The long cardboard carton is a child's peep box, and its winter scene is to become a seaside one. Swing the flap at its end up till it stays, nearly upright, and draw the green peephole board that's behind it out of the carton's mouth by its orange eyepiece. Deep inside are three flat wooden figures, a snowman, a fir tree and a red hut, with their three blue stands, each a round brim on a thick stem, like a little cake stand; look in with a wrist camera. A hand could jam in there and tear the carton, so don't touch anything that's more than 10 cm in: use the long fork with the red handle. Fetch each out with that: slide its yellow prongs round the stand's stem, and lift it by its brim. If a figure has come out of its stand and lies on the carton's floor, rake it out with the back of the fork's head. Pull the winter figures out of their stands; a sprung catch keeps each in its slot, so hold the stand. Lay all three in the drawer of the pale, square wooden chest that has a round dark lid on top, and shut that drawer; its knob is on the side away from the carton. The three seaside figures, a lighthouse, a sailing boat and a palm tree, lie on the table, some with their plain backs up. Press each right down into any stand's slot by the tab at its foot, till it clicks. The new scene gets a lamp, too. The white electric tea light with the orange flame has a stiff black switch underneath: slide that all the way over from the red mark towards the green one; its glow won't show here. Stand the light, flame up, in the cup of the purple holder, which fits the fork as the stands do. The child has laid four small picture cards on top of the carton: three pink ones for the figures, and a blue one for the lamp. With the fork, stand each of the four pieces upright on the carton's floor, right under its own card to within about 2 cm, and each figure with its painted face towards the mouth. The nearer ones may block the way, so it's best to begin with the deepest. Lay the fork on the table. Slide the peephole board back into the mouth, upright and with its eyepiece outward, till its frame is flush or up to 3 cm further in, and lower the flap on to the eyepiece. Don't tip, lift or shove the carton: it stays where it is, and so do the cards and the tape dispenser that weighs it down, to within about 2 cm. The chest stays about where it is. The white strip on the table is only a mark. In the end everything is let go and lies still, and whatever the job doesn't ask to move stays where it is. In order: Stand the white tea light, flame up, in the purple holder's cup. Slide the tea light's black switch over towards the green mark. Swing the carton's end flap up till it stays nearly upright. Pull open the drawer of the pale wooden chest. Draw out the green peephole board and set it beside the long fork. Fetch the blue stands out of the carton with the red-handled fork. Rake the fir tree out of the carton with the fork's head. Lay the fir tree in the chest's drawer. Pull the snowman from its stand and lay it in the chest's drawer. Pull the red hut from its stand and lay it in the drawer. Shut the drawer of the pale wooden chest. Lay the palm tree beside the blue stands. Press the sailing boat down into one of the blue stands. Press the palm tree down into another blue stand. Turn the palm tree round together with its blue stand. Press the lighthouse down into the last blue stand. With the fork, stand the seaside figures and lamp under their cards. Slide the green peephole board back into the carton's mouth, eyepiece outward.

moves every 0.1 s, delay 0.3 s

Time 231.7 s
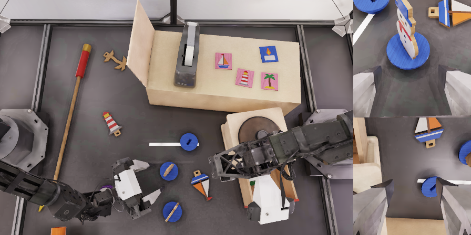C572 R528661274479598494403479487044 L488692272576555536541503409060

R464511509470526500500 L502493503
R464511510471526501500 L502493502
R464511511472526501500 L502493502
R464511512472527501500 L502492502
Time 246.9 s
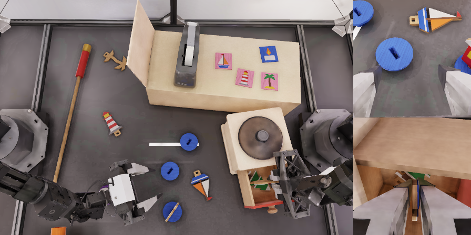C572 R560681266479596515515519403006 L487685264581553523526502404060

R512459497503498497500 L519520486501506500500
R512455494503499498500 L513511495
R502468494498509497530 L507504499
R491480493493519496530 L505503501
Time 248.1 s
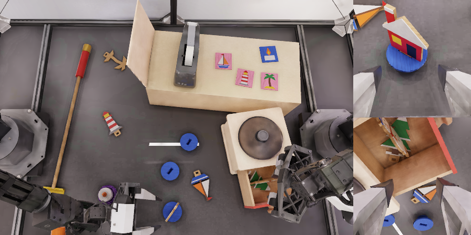C572 R553662261489599496463492407044 L489689247585553499496503400060

R471513495484531493500 L504503501
R470513495483531493500 L504503501
R468513495483531492500 L504503501
R468514496482532492500 L504503501
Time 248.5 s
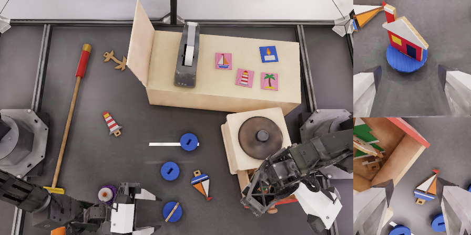C572 R543664259489597479430478432044 L490689247585553499496503400060

R467514497482532492500 L504503501
R466513499482532492500 L504503501
R465513499482531492500 L504503501
R465512499482531492500 L503502501
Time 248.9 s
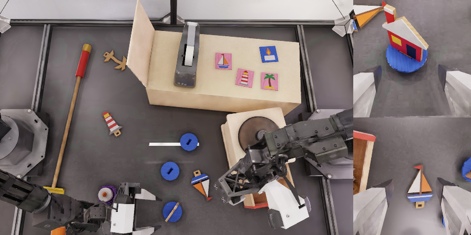C572 R532666258484592463409472469044 L490689247585553499496503400060

R465512499481531491500 L502502501
R465512498481531491500
R464512498481531491500
R463512497481531491500
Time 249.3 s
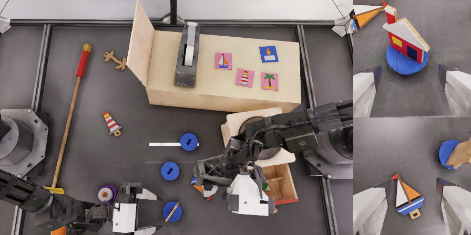C572 R520667258474583451404476511044 L490690247585553499497503400060

R465523487485523492500
R468534478489515494500
R481529482495507496500
R493519487498502497500
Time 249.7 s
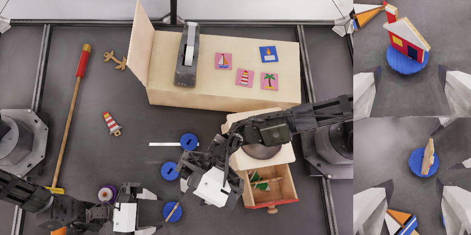C572 R509668257463575445412489546044 L490690247585553499498502400060

R499510494
R501509497
R502509497
R502509498
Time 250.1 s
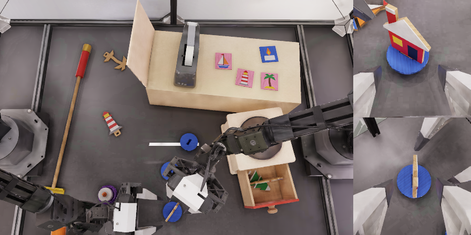C572 R500675252457571444419497559044 L491690247585553499498502400060

R502509498
R502509498
R502509497
R502509497
R502509498
R502509497
R503510498
R503510498
R502509497
R502509498
R502509498
R502509498
R502509498
R502509498
R502510498
R502508498
R501504499
R501503499
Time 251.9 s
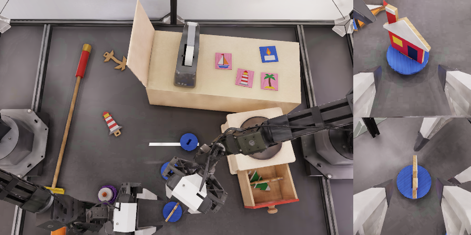C572 R500675252458571444419498559044 L491690247585553499498502400060

R501503499
R496509494 L507505501
R493515491 L513510502
R492516491 L515509503
R493513491 L513507501
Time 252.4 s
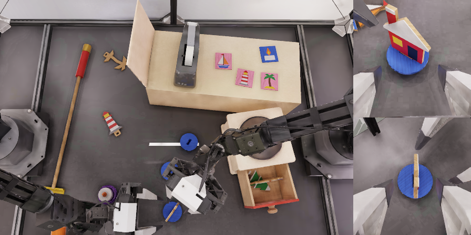C572 R500676252458572444419499559044 L491690247585553499498502400060

R494510491 L511506499
R496510492 L509505499
R498507494 L506503500
R498506495 L505502499
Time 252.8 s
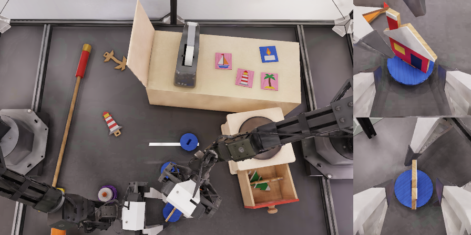C572 R497681249458572444419499559044 L495693248585553500498503400060

R498507494 L506503499
R497508493 L507503499
R498508493 L508503499
R498506495 L506502500
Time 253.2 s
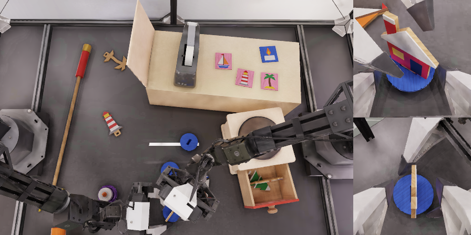C572 R496683248458572444419499559044 L497695248585553499498503400060

R500503497 L504501500
R500502498
R501502498501499500460
R500502499500500500460 L501498500
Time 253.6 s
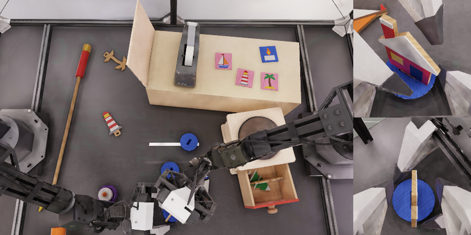C572 R495685246458572444419499559044 L499696248584553500498503400060

R500501498500499500470
R501502498500499500490
R501502499
R501502500
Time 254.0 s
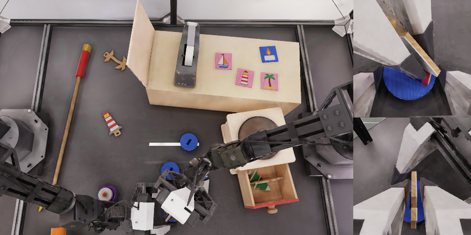C572 R495685246458572444419499559008 L499696247584554499498503400060

R502503499
R502502499 L501498501499500500480
R502502499 L501498500499500500480
R502502499 L500499500500500500488
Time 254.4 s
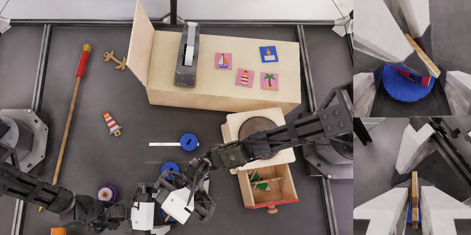C572 R495684246458571444419498559005 L499696247584554499498503400060

R501503500 L500499500500500500490
L500499499500500500490
R501502500 L500499499499500500490
R501502500
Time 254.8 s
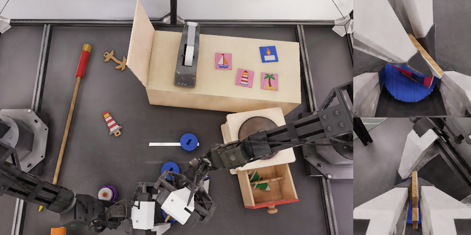C572 R495685246458571444419498558005 L500697248584554499498502400051

R501502500
R502502500
R501502500
R501503500
R501502500
R501502500
R501502500
R501502500
R501502500
R501502500
R501502500
R501502500
R501502500
R501502500
R501502500
R501502500
R501496500
R501489500
R501484500
R500478500
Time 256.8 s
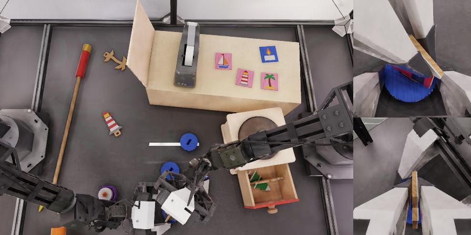C572 R495685246458571444419498558005 L500697248584554499498502400051

R499474499
R499472499 L498503499
R498469499 L497505499
R497466498499500503496 L496506498
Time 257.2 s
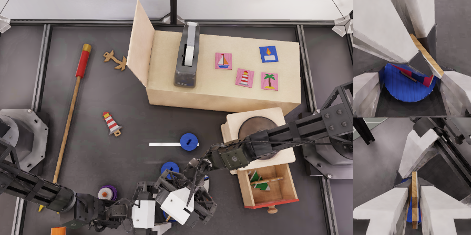C572 R495683246460573445419500558005 L500695248585553499498501400051

R497473498 L497506500
R497480499500500503496 L498505501
R496484499500500503496 L498505502
R496485499499500503496 L498505503
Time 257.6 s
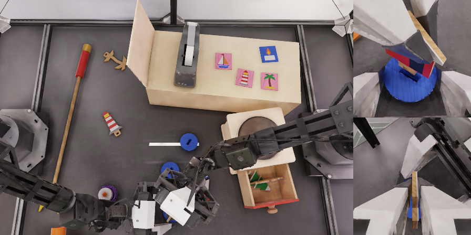C572 R496678246461573444419501558005 L500695247585553499498501400051

R496484498499500504496 L498505503
R496485498499500504496 L498505502
R496485498499500504496 L498504502
R496486499499501503496 L499504502
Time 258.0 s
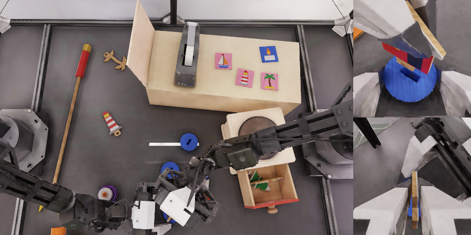C572 R496677246461574445419501558005 L500695247585553498498501400051

R496485499499501503496 L498504502
R497486499499500503496 L498505502
R496485499500500504496 L498505503
R496485499500500504496 L498505502
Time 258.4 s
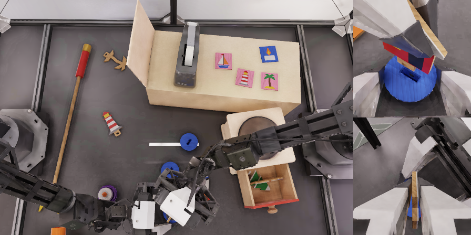C572 R496677246461574444418501558005 L500695247585553498498501400051

R497486499499501503496 L498505502
R496486498499500503496 L498505502
R497486498499500503496 L498505502
R496486499499501503496 L498505502
R496486499499501504496 L499504502
R496486499499501504496 L498504502
R496486499499501503496 L498504503
R498488499 L499504501
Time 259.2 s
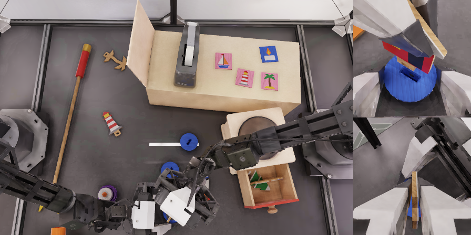C572 R496677246461574444418501558005 L500695247585553499498501400051

R497486499500500503496 L499503501
R497487499500500503496 L499503501
R497486499499500503496 L499502501
R497486499499500503496 L499503501
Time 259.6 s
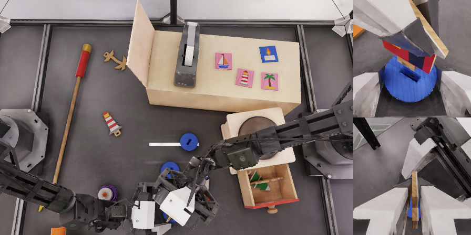C572 R496677246461573445419501558005 L500695247585553499498501400051

R497486498499500503496 L499502502
R496486499499501504496
R496486499499501504496
R497486499499500503496
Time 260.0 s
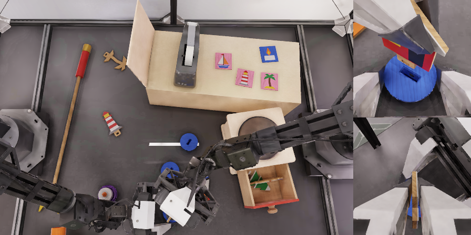C572 R496677246461574445418501558005 L500696247584554499498501400051

R497486499
R497487499500500503496
R497488500500500503496
R496486500499501503496
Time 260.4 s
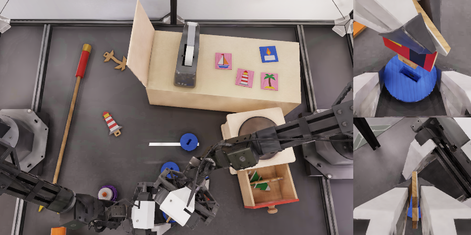C572 R496677246461573444419501558005 L500696248584554499498501400051

R511473503501504497496 L500500500501500500514
R526460506503508491496 L500500500501500500510
R546460512507512483496 L491490500500500500508
R561468514509513478496 L482480500
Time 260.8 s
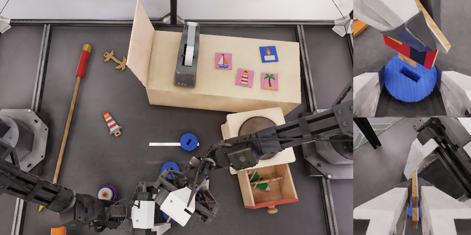C572 R496676246462574445419502559005 L500696248584554499498501400052

R567476517512515476496 L476469497
R567479517514516477496 L475466496
R566481516516517478496 L484476498
R566484516517517479496 L492488499
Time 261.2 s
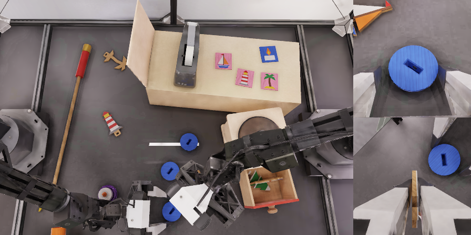C572 R512666250473586456433516572005 L496693249584555500498503400060

R566486515518518479496 L498495500
R564488515518519480496 L500496500
R559497514516517481496 L501495499
R553505514513515482496 L501495499
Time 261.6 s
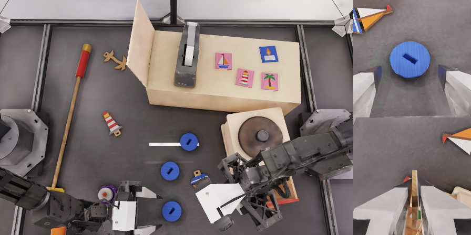C572 R533661254490596474454519587005 L490687248584554500498502400060

R533518511506509488496 L501495499
R515526507499503494496 L501495498
R503529504496501499496 L501495498
R500531504 L501496498
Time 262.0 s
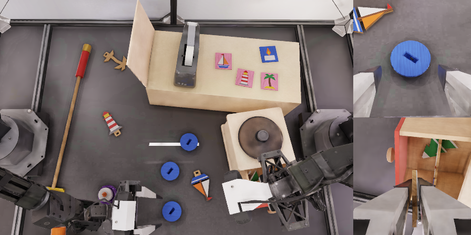C572 R555660259513599494480509598005 L490687248584554500498502400060

R499531504 L500496499
R500531503 L501495498
R500531504 L501496499
R500531504 L501496499
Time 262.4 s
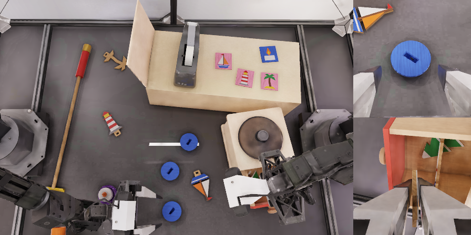C572 R558669260516598491482512598005 L490687248584554500498502400060

R500521504 L501495498
R500511503 L501496499
R500505503 L501495499
R501503503 L501495499
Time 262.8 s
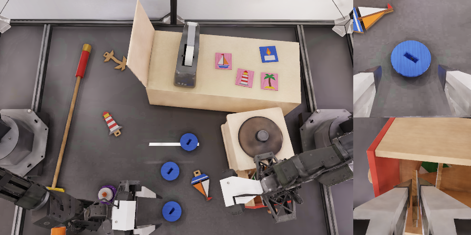C572 R558678260516598490482513597005 L490687248584554500498502400060

R501503503 L501495499
R501503503 L501495499
R501503503 L502495499
R501503502 L501497499
R501503502 L501498499
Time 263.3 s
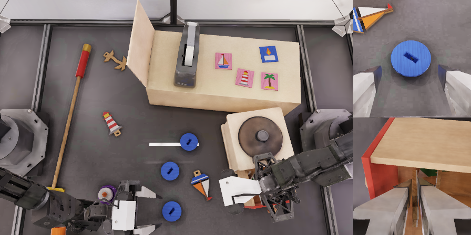C572 R558680261516598490482513598005 L490687248584554500498502400060

R501502503 L501497499
R501503503 L501498499
R501502503
R501502502 L501498499
R501503503 L501498499
R501502503
R501503503
R501502502
R501502502
R501502503
R501502503
R501502502
R500503502
R500503502
R501502503
R501502502
R501502502
R500502502501501500514 L493499521495488503472
R500502503501501499510 L486498541489476506472
R498483505501501499507 L479500559486468509483
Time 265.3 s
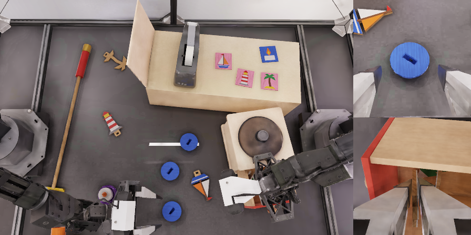C572 R558680261516598490482513598005 L490686248584554499498502400060

R495463506 L476502568485465510500
R492448507500500501500 L472504569484465510500
R489442506 L470504568484465510500
R493461498504487501486 L468505568485465510500
